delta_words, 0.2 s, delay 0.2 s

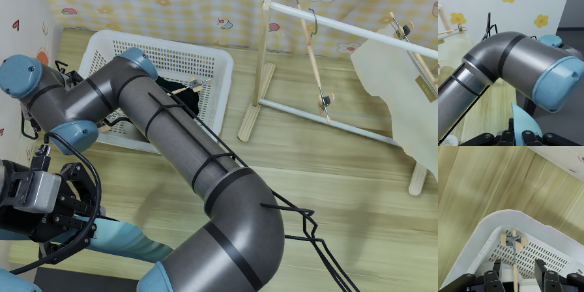R -277 1152 438, 21 96 17, -34 -9 94, 45. L -147 724 109, 63 77 -12, -17 -2 -99, 6. Camera 1255, 0 96 29, 100 0 0

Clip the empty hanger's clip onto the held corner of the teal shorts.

R left 1 up 32 away 1 tipaway 0 open 1 L tipaway 0 close 6
